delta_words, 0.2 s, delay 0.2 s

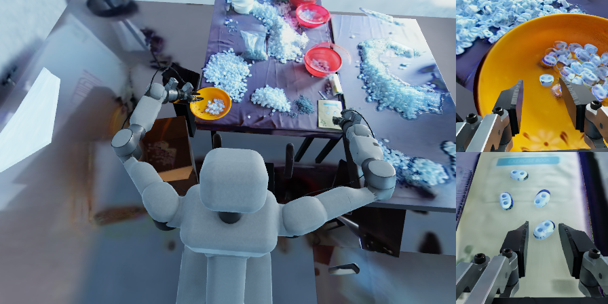R 652 1148 832, 9 65 75, 99 0 -12, 32. L -150 1099 943, 66 62 43, 54 1 -84, 35. Camera 1174, 1 89 46, 100 -1 0

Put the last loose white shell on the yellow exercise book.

R right 2 up 58 away 3 tipaway 1 open 1 L tipaway 0 open 1
